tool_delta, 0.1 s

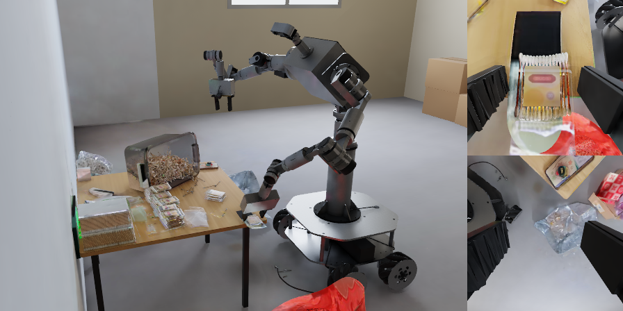R -56 570 2341, 8 100 1, -86 6 50, 72. L 84 874 1635, -19 82 54, 94 -1 34, 72. Camera 901, 0 34 94, 100 0 0

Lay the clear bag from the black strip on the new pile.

R500500500500500500499 L500500502500500500500
